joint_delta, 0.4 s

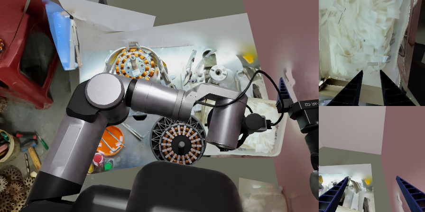R joints 4 -37 -29 -138 -59 57 -94, 438 -312 280, 93 26 -27, 28 -96 2, 103. L joints -95 14 -68 -88 78 83 72, 284 -151 129, 5 -20 -98, -98 -21 0, 38. Camera 136 16 1036, 21 4 -98, 17 -98 0

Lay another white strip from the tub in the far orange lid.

L485500471509517470497501
